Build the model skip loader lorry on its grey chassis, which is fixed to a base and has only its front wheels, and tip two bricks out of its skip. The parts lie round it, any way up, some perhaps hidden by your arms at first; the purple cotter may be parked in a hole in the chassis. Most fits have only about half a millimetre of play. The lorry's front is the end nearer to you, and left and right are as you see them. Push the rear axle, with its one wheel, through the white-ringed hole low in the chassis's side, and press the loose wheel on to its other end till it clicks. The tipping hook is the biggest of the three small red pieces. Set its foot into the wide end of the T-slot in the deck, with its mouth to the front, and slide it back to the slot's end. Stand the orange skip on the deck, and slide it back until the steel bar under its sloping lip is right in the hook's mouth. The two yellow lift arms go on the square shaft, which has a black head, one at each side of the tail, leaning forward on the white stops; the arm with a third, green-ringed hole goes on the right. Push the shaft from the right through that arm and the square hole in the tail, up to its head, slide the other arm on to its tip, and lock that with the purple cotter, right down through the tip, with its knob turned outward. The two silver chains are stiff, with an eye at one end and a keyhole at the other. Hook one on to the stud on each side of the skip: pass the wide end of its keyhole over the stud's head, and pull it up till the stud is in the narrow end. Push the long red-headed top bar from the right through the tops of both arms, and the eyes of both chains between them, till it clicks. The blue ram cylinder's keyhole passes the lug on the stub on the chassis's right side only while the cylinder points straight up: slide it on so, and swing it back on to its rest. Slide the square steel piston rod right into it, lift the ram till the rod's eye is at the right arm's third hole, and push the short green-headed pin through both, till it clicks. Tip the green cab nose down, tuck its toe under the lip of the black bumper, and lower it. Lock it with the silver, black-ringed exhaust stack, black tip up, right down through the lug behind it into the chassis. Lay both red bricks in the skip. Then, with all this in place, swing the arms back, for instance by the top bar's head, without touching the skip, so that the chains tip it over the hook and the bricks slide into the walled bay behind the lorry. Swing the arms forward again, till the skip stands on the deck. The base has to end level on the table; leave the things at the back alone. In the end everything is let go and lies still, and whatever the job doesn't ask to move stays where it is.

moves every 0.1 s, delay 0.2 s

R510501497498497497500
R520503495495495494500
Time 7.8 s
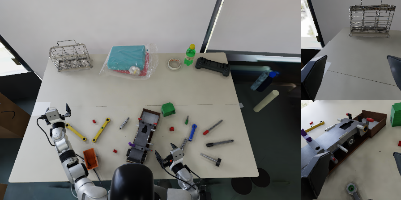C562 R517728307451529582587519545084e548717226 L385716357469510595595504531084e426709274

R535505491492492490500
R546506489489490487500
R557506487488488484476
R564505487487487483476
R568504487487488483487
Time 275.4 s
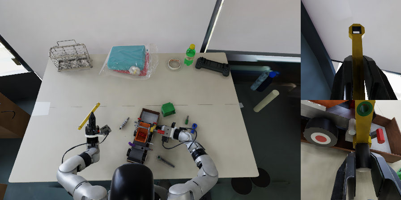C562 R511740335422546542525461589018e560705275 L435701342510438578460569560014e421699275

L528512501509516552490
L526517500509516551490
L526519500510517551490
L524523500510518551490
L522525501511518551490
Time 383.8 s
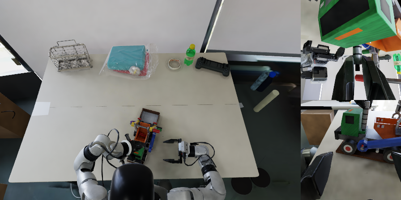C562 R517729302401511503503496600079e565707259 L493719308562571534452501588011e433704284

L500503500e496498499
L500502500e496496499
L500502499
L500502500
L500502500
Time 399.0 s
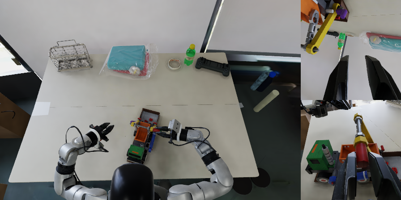C562 R508709321406525525527506596017e569693268 L456712330553549569416522549023e417705263

hold
hold
hold
R501500500501500500513
R501500500501500500513
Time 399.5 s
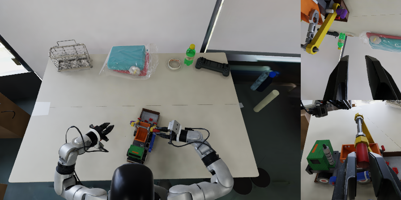C562 R508709320407525525528506596017e569693267 L456712330553549569416522549023e417705263

R501500500500500500507
hold
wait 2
R509498498
R517496495
R529497493
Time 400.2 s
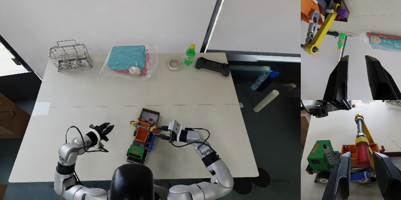C562 R509709320407525525527505596029e569693266 L456712330553549569416522549023e417705263

R536498493
R541503496501500501540
R542507497502500501540
R536508499502501501526
R530509499501501500507
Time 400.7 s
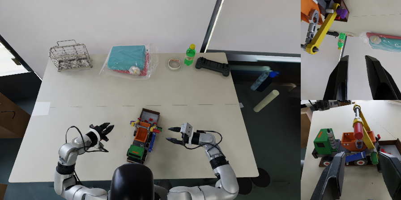C562 R523711318407526525527506596054e571690262 L456712330553549569416522549023e417705263

R517506499
R508503499
R502502499
hold
hold
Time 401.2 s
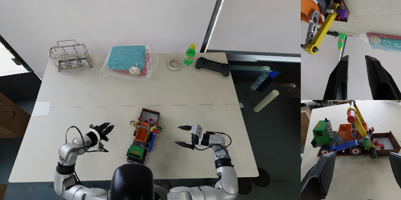C562 R532713318407525526528505596070e571691261 L456712330553549569416522549023e417705263

hold
hold
hold
hold
hold
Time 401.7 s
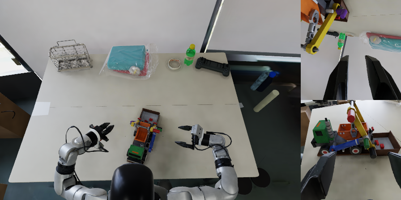C562 R532713318407525526528505596070e571691261 L456712330553549569416522549023e417705263

hold
hold
hold
hold
hold
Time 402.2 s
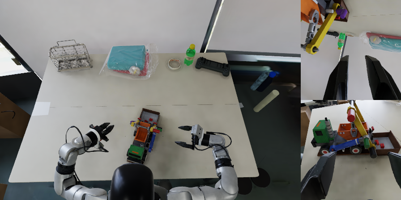C562 R532713317407525526528505596070e571691261 L456712330553549569416522549023e417705263

hold
hold
hold
hold
hold
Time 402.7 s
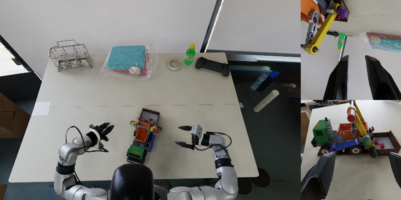C562 R532713317407525526528505596070e571691261 L456712330553549569416522549023e417705263

done
